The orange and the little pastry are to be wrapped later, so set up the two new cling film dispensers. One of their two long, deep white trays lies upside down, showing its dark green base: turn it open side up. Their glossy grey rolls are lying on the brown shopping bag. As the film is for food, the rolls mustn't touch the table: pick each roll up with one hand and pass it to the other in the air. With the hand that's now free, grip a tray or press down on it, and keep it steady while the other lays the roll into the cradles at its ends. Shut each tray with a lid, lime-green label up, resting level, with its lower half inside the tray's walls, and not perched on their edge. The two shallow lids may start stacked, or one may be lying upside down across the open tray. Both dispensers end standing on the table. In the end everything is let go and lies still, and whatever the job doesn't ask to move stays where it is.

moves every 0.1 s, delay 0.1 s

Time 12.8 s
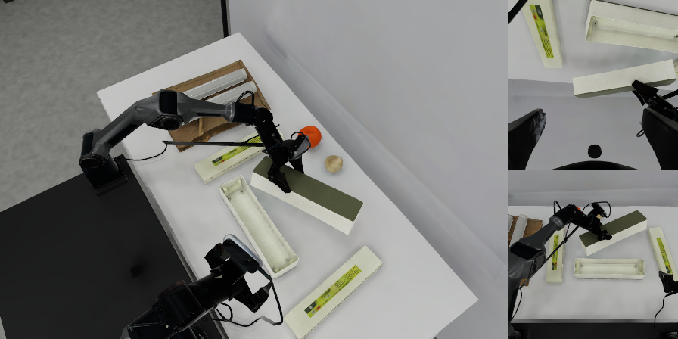C559 R498707313550571549433495574100 L526750390547572449551525582084

R511493533512504516500 L498456513484480503490
R510492534512504517500 L497455513484480503490
R510492534512504517500 L496456513483480504490
R510492534512503517500 L495457512483480504490
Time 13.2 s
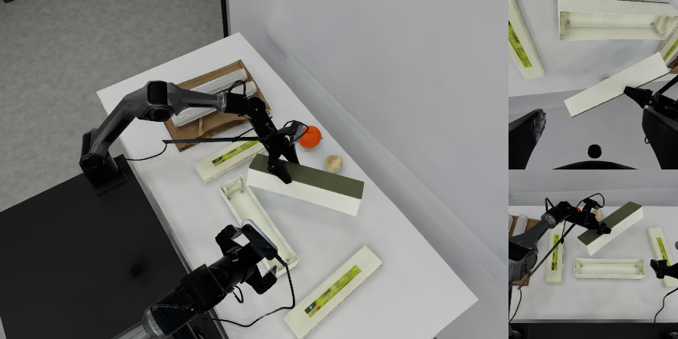C559 R500706323538574556438475575100 L524740392553567448531541585084

R509493534512503518500 L494457512483481504490
R509494535511503518500 L493458513483481504490
R509495535510503519500 L493458513483481504490
R508495536510502519500 L492459514482481503490
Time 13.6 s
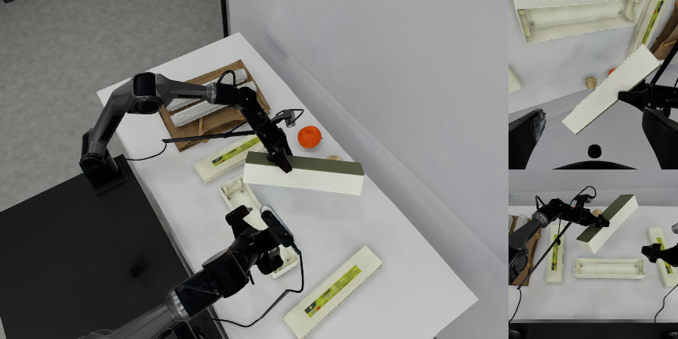C559 R503704334526572564448455572100 L521730395558562448510558581084

R507497537510502520500 L492460514482482503490
R506495536510501519500 L491461515482482503490
R506495536510502519500 L490461515482482503490
R505494536510501519500 L489461515482482503490
